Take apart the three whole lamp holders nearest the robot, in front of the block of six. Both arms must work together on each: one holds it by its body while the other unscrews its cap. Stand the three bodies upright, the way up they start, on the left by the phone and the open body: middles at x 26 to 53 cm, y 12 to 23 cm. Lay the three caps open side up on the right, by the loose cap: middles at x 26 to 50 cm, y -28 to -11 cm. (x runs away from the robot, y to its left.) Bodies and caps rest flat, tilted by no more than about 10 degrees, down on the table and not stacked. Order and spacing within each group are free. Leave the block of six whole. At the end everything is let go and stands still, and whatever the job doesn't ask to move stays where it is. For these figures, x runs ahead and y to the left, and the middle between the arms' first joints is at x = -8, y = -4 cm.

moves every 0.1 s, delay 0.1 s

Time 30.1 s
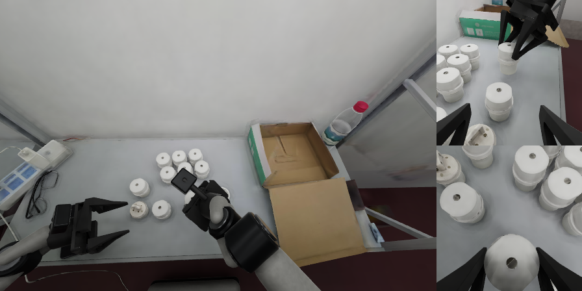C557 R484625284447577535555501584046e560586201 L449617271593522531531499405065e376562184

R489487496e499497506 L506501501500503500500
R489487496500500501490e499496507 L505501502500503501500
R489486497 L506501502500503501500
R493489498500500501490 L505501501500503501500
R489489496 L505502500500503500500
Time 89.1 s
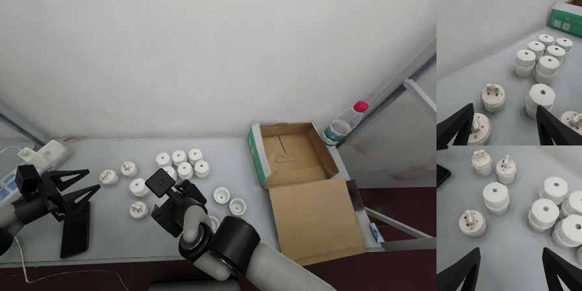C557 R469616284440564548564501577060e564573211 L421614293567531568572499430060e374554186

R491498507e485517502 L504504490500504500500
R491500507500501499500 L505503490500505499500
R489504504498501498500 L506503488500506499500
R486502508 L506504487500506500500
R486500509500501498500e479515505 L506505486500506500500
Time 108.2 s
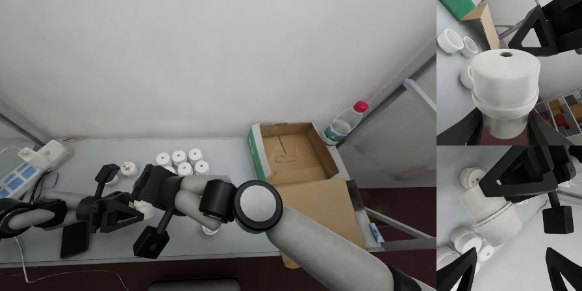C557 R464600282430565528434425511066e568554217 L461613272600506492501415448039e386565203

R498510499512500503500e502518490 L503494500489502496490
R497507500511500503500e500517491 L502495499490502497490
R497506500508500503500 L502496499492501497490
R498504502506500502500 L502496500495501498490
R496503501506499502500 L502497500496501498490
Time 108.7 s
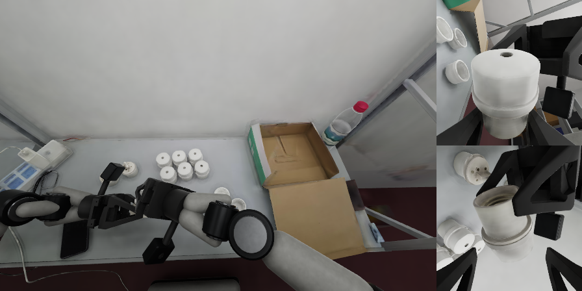C557 R463605282427556538437422495066e569561213 L461611272599500490496407464039e389565207

R497503502506500502500 L501497500497501499490
R496503502506500503500 L501498499497501499490
R496505501505500503500 L501498499497501499490
R496506500505500502500 L501498499497501498490
R497505501504500501500 L501498499
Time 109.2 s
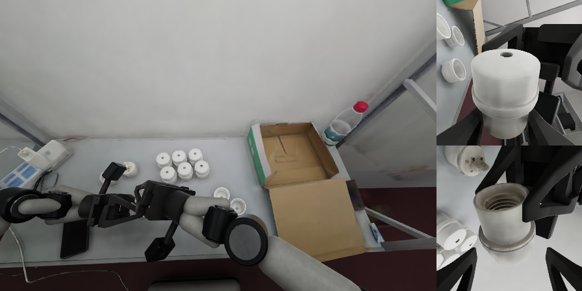C557 R462606283425549544440421485066e568564212 L461611272599498489494405468039e390565208

R497503501504500502500
R496503502504500502500
R496504501503500502500
R496504501504500502500
R496503502504500502500
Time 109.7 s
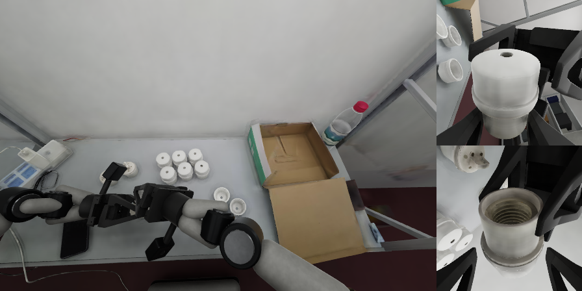C557 R460607284424544547441422479066e567567211 L462610272599496489493405469039e390565209

R496504500
R497502500
hold
hold
hold
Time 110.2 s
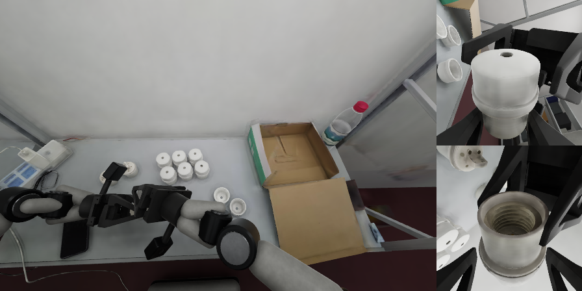C557 R459607285423542548442422477066e566568211 L462610272599496488493405470039e390565209

hold
hold
hold
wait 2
R500500500501500500460
R500500500501500500460
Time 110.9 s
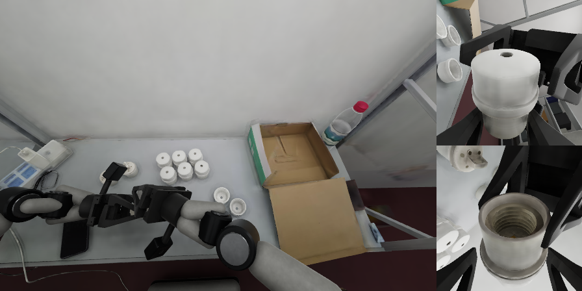C557 R459608285423542548443421477060e566568211 L462610272599496488493405470039e390565209

R500500499500500500460
R501501500500500500460
R501501500500500500460
R500501500500500500460
R500500500500498507490
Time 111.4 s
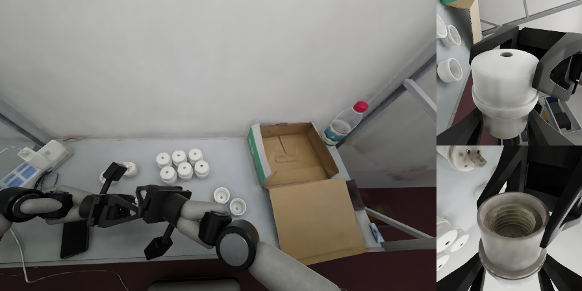C557 R459607285423541548443421476047e566569211 L462610272599496488493405470039e390565209

R500499501501495515490
R499500501501494517490
R499499502500494516490
R499498507499497509490
R500497512
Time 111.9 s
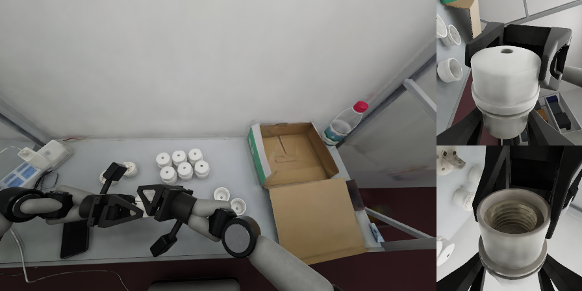C557 R459607285412521542465411472047e563573211 L462611272599496488493405470039e390565209

R500495515e493507504
R501496512e494507502
R500495512
R499499510
R500497509
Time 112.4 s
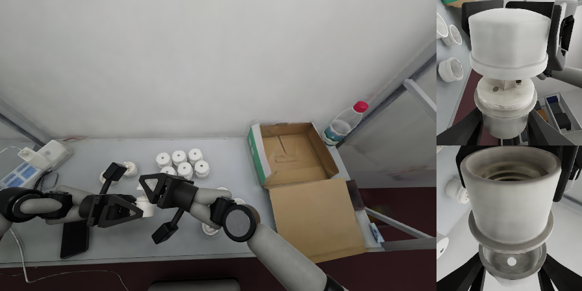C557 R459606291411520542467410473047e561576212 L461611272599496489493405470039e390565208

R506494504497502502490 L497501501502498502490
R511494501493504505490e506506490 L493502501505497504490
R515497499492505505490e508507486 L489504501506496505490
R510503497494503502490 L491504501503497504490
R509504496493503503490 L492505501503497504490
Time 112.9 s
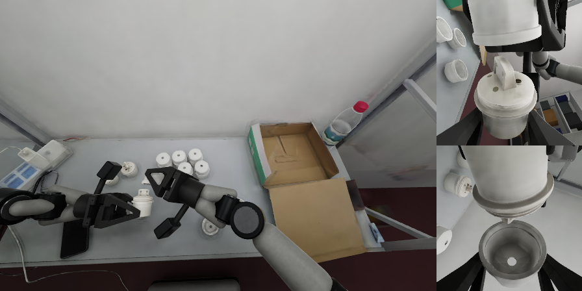C557 R463604293413519545471406483047e562577209 L459610272600502491499407464039e387563206

R511500496492505505490 L491505503505496504490
R514502496491506505490 L489505504507495504490
R512502499494504502490 L491505503504496503490
R511502499494504503490e504504490 L492505502503497503490
R512501498492505505490e505506487 L491505504505496504490
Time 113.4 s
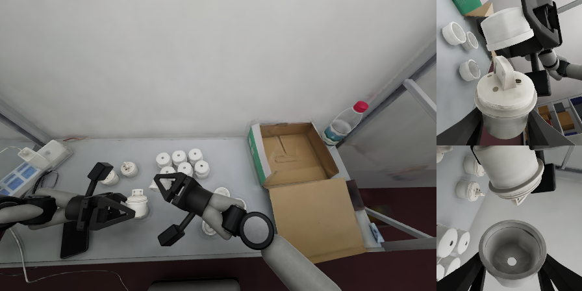C557 R467605290414518548478403497047e565578205 L456611272600508495505410457039e385561203

R513505495491506505490 L489505505507495505490
R509505497494504503490 L492504503504497504490
R510503498494504503490 L493505503503497503490
R512502498492505505490 L491506505505496504490
R514505496491506505490 L489507506506495505490
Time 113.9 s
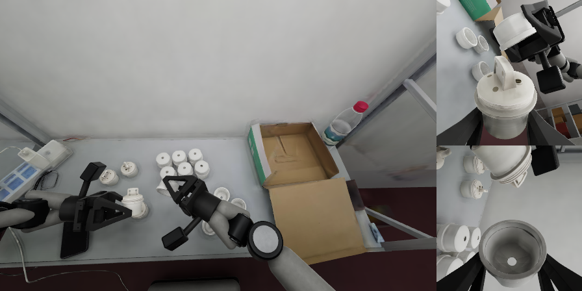C557 R473607289417517553488402513047e568579200 L453613274599515501513415449039e382560201

R509504497494504502490 L492506503504497504490
R509503497494503503490 L493505503504497504490
R512502497492505505490 L492505505506496504490
R514505496491506505490 L489507506506495505490
R508504497495503503490 L492507504503497504490
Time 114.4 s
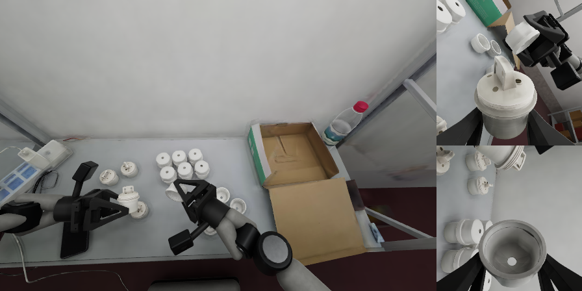C557 R478609287420519557496404526047e571578196 L450614276598520507520420443039e381558198

R509503498495503503490 L493506504504497504490
R512502497492505505490 L492506506506496505490
R514505496491506506490 L490508506507495506490
R508503497495504503490e503501492 L492507504504497504490
R508502497495504503490 L493507503504497504490
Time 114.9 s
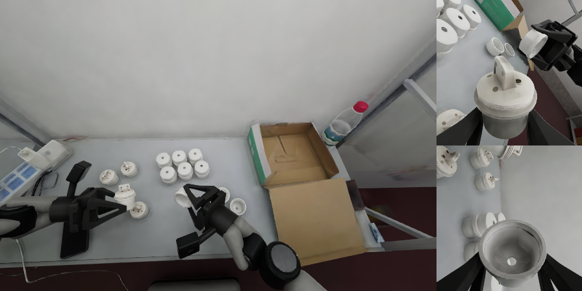C557 R483612285423521560506408539047e573577193 L447616278596525514528427438039e379557196

R509502496493505506490 L491507505505496504490
R513506495491505506490 L490509506506496505490
R509503497494503503490 L492507504504497504490
R509501498495504504490 L494506504504497504490
R510501498494505506490 L492507506506496505490
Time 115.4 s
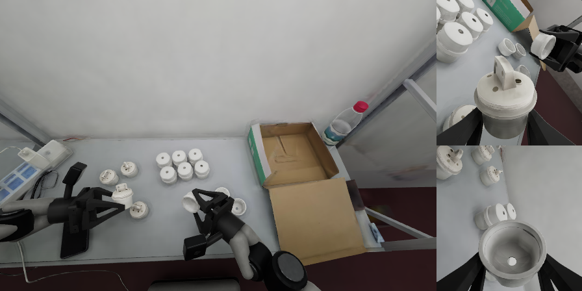C557 R487615283426523563515415550047e575576189 L444618279593529520535433434039e379557195

R512505496492506506490 L491509507507496506490
R508502498495504503490 L493507504504497504490
R508500498495504504490 L494506504504497503490
R511502497493505506490 L492506506506496504490
R513505495492506506490 L491508506506495505490
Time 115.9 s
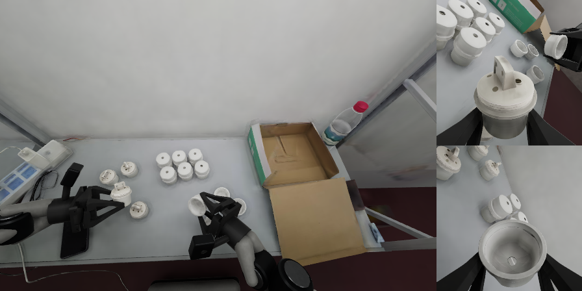C557 R493618281429526566528425560047e577574187 L441620282590534528543443430039e378557193

R508502497495504503490 L493507504504497504490
R507501498495504504490e502500494 L494507504504497504490
R509502498493505506490e503499493 L492507506506496505490
R511508494491505506490 L492508506507496505490
R507504496494503503490 L494507504504497503490
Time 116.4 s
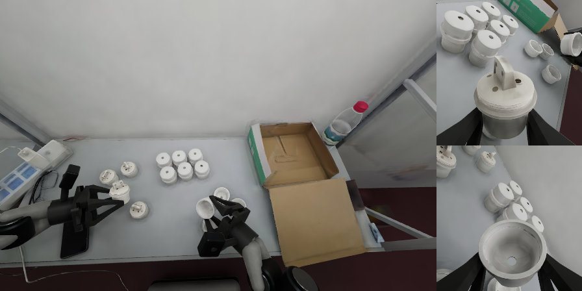C557 R497621279433528568539435565047e579572184 L439623284586537535550452428039e378558192

R507502497495503503490 L494507504504497504490
R509502497494505506490 L492508506506496505490
R512505496492506506490 L492508506506495505490
R507502497495504504490 L494507503504497503490
R507501498495503504490 L495507503504497503490
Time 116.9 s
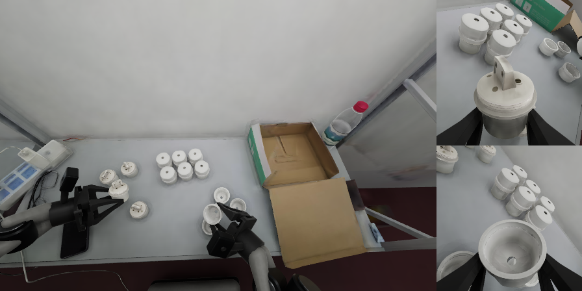C557 R501625276435533569548448570047e581570183 L437626286582539542556461427039e378559191

R509503498493505505490 L494508506506496505490
R511505496492506506490 L492510506507495505490
R507502498496504504490 L495506504504497503490
R507502498495503504490 L495508503503497503490
R509503498493505505490 L494508506505496504490
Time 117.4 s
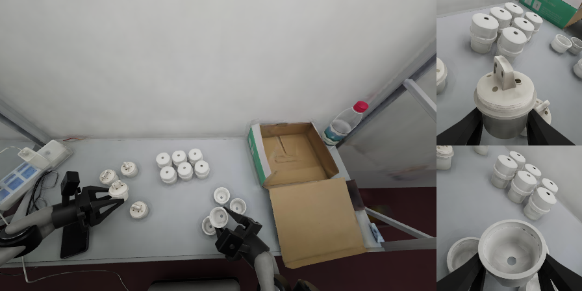C557 R506628274438537569558462572047e582567182 L435628288577541548561471426039e378561190

R511505496492505506490 L494510506507495505490
R506502498496503504490 L494509504504496503490
R506502498496503504490 L494509503504496503490
R509504498493505506490 L493509505506496504490
R511507496492506506490 L493511505506496505490
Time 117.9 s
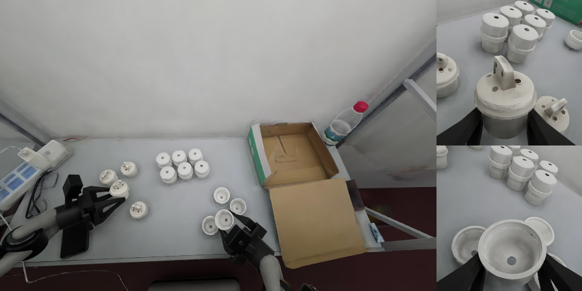C557 R509631272440541569566475571047e583565182 L433631289573541555566481427039e379564189

R507504498495503503490 L494509503504496503490
R506503498496503503490 L495507503504496503490
R507504498494504505490 L495508504505496504490
R508505498494505505490 L495509504505496504490
R507505498495504504490 L495509503504496503490
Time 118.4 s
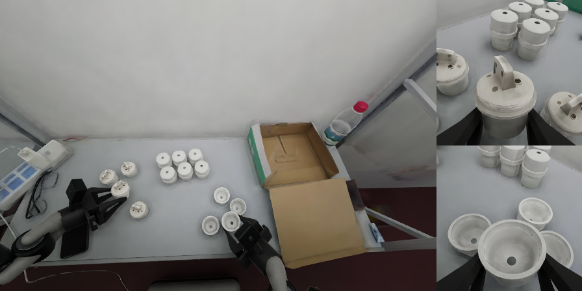C557 R513634271443545569573489568047e584563182 L432634291568540562570491429039e380567189

R504503498497502503490 L495506502503497502490
R503503498498501502490 L495506502502498501490
R503504498 L495506502
R503505498499500502490 L496507501501498501490
R502504498 L497507501
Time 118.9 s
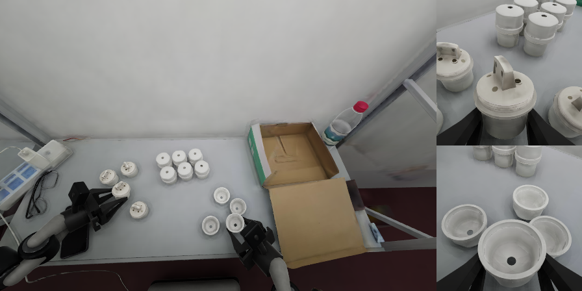C557 R516637270444547569576494565047e584563182 L432637291565540564571496430039e381569188

R500503499 L496507501
R500502500499500502490 L496506501501498501490
R501502500 L497505501
R500501500 L496505502
R500502500 L495505502501498501490
